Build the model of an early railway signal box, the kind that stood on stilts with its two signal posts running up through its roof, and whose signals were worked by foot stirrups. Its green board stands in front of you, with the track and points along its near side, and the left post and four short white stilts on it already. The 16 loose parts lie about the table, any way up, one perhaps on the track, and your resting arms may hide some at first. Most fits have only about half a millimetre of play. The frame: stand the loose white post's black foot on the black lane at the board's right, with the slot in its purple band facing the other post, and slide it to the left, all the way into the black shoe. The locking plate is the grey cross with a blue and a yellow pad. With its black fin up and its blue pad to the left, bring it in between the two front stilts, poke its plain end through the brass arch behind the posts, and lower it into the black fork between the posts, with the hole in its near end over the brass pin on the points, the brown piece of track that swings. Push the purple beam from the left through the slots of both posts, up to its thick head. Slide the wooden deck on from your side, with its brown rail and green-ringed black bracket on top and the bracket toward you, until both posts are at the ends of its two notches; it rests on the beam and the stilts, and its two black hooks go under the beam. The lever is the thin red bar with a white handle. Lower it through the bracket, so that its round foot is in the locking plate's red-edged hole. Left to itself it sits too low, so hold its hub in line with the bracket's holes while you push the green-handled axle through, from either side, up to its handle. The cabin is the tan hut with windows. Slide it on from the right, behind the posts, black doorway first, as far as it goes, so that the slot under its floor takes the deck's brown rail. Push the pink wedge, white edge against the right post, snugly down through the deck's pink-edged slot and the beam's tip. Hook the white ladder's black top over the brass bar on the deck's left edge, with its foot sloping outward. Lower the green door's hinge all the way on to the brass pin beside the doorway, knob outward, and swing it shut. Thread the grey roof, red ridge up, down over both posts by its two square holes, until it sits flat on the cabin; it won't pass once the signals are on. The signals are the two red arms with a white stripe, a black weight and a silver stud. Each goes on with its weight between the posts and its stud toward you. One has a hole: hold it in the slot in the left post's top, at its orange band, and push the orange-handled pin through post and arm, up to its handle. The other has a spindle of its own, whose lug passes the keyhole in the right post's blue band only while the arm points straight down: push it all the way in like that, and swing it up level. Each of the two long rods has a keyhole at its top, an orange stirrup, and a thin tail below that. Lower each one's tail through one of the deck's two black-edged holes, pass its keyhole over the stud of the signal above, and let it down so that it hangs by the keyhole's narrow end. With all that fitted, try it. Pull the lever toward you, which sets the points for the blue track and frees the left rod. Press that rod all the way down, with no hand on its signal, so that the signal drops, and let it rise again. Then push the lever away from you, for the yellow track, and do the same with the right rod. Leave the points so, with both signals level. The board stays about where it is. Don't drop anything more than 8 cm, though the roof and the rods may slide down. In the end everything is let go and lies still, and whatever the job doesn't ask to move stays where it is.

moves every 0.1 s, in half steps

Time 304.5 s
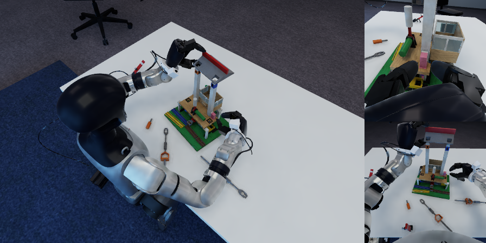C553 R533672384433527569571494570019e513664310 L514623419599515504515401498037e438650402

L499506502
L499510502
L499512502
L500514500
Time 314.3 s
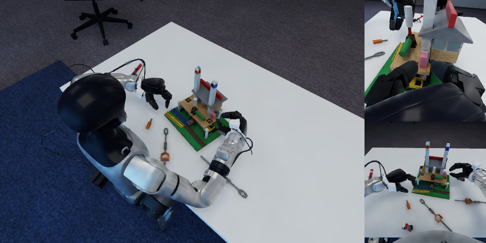C553 R533672384433527569571494570019e513664310 L478678406523590463592468479035e408644403

L460528481493516539500
L463526485494514535500
L468522489494512531500
L473518492495508524500
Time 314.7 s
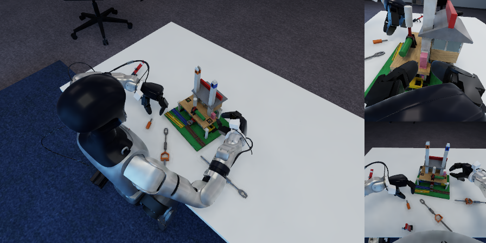C553 R533672384433527569571494570019e513664310 L472683402499591459595487471035e409643403

L484508497496504513500
L488506497497504512500
L488506497497504512500
L490508498497504512500
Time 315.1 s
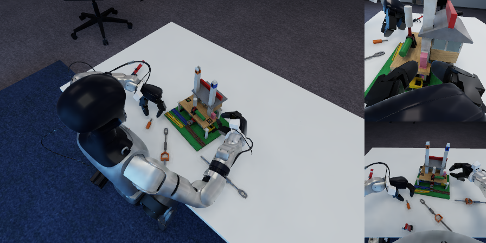C553 R533672384433527569571494570019e513664310 L469685401490590458594495467035e409642403

L491506496498504510500
L491506496498504510500
L489506495497502512500
L493504497498502508500
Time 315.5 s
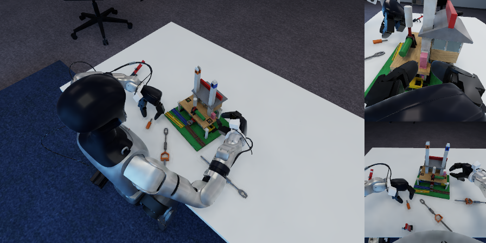C553 R533672384433527569571494570019e513664310 L467687400482589458593502465035e410642403

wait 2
L503498504
L504498502
L504498502
hold
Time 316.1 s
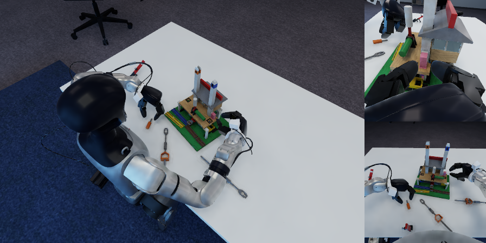C553 R533672384433527569571494570019e513664310 L467687400481588457593503464035e410642403

hold
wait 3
L497510496
L495520491
L494524490500502500500
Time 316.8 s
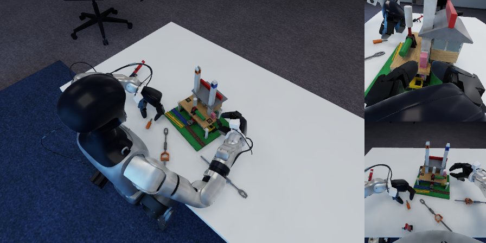C553 R533672384433527569571494570019e513664310 L467688399482588457594502465035e410643403

L494524490
L494522490
L491522491
L491522491
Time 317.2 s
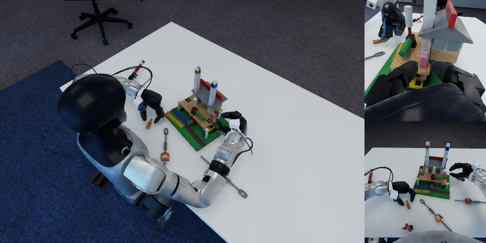C553 R533672384433527569571494570019e513664310 L466691398482588457593502464035e410644403

L492522489
L494518490
L494512493
L494508495
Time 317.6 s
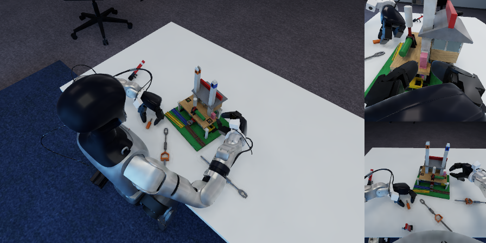C553 R533672384433527569571494570019e513664310 L466693397482588457593502464035e410645403

L494508495
L495508496
L495508497
L495504497
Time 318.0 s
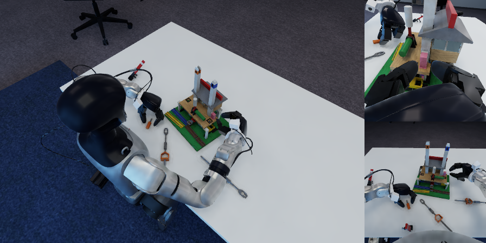C553 R533672384433527569571494570019e513664310 L466693397482588457593502464035e409645403

L496502498
L496502498
hold
L498502499499500502468
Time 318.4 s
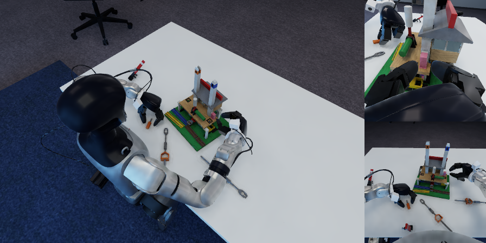C553 R533672384433527569571494570020e513664310 L466694396482588457593502464029e409645403

L498502499499500502468
L500500500502500501480
L502498501500500500492
L502498501500500500492
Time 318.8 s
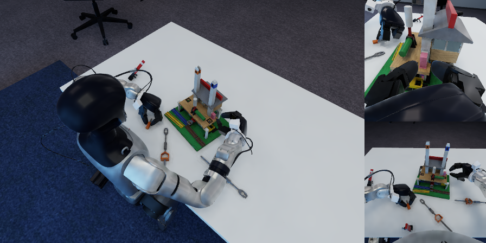C553 R533672384433527569571494570020e513664310 L465694396481588457593503463012e409645403

L501500503500500500492
hold
hold
hold
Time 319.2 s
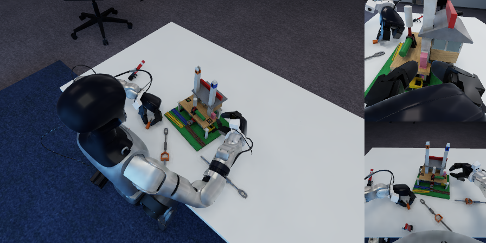C553 R533672384433527569571494570020e513664310 L465694396481588457593503463012e409645403

hold
L502478501
L500458500
L502442496
L505438494
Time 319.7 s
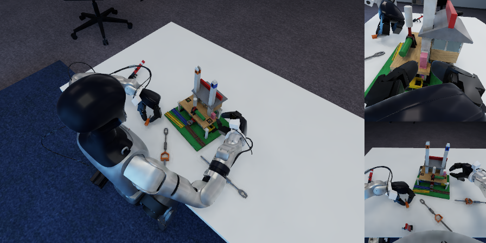C553 R533672384433527569571494570020e513664310 L465688397480588458593504464012e408642403

L505460494
L504480495
L501492498
L503494499
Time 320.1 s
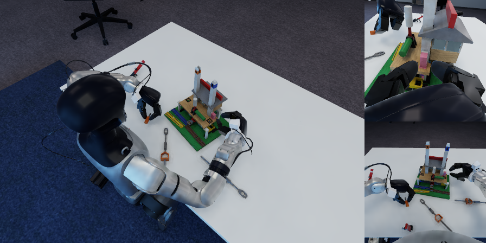C553 R533672384433527569571494570020e513664310 L465685396480588457593504464012e407640403

L503494499
L503494499
L503494499
hold
hold
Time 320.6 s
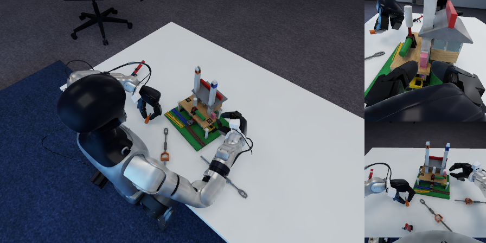C553 R533672384433527569571494570020e513664310 L465684396481588457593503464012e408640403

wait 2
R500500500500500500510 L515476492493508492492
R500500500500500500510 L532452484484516483492
R500500500500500500508 L529456485484514483492
R500500500500500500507 L531454482481516480492
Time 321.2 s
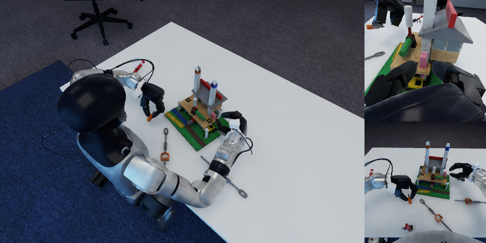C553 R533672384433527569571494570024e513664309 L470677394484586452590492457012e410640404

R500500500500500500506 L534446479478518476492
R483472499511500490505 L538438476475522468492
R467444495524500478505 L533440478476520466492
R452424493534500470500 L528446478480518464492
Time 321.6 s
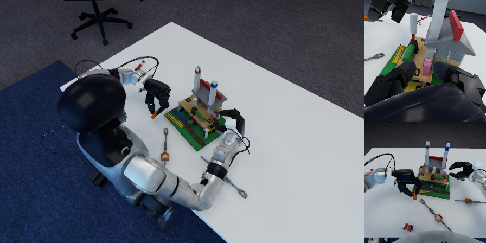C553 R530667383435526572570483569025e512665307 L476667389493581442580470449012e415642405

R452418495537500469500 L524448478480516462492
R452418495538500467500 L520450481481514460492
R452420495536500466500 L518450482480512459492
R450426494536500466500 L513454482480510457492
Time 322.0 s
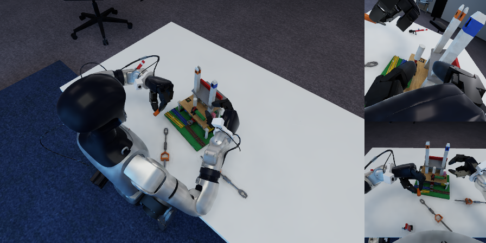C553 R521653383439522577564456563025e510667304 L479658386506574433566447447012e419645405

R450430494536500466500 L510454483480508457492
R451438492536500466500 L508454488483504456492
R451442492536500466500 L504458491485502457492
R449448491535498468500 L502460496487500458492
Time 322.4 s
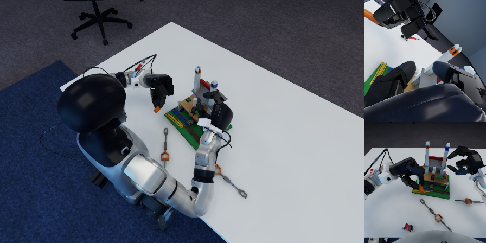C553 R513642382443516581553432551025e508669304 L480649384523562425547426453012e420649404

R448452493535498468500 L500462500487500458492
R448460493535498468500 L498464504487496458492
R447464495533500467500 L498466508487494458492
R447470495533500467500 L502468510488490459492
